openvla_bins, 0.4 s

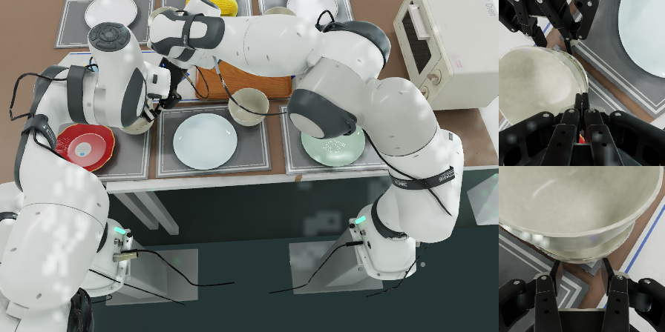R -286 -180 1060, -53 67 52, -60 -73 33, 46. L -285 -142 942, -13 24 96, 66 74 -10, 3. Camera 931, 0 -41 -91

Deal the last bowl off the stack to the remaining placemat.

128 128 128 128 128 128 135 129 128 128 128 128 128 1
